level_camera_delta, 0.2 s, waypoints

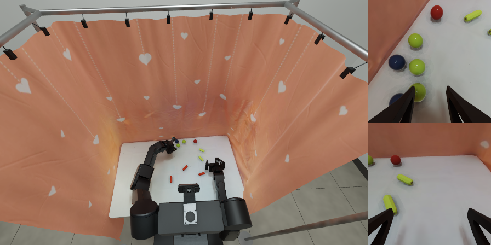R 226 1187 566, -6 38 92, 100 2 6, 99. L -88 1179 683, 59 72 37, 54 0 -84, 43. Camera 1252, 0 78 63, 100 1 0

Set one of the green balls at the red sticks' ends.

R498501499 L495503521499500501501
